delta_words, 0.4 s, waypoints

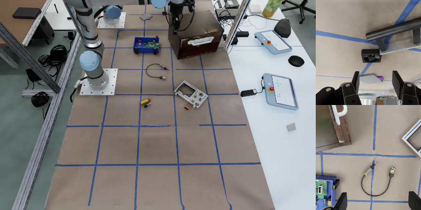R 97 663 905, -3 100 -2, 5 -2 -100, 88. L 116 934 1638, -67 71 -22, 30 -1 -95, 52. Camera 1006, 0 87 49, 100 0 0

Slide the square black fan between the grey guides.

L left 1 down 3 away 2 tipaway 0 close 1
